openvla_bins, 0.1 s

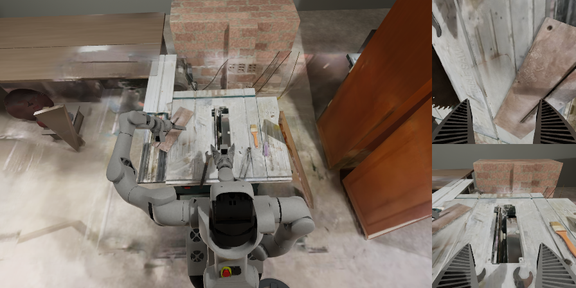R 37 10 1316, -3 -48 88, 100 -4 1, 118. L -252 -90 1443, 37 7 92, -93 8 37, 119. Camera 1292, -1 -49 -87

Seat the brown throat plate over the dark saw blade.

128 128 128 128 127 128 254 121 127 133 129 123 142 253
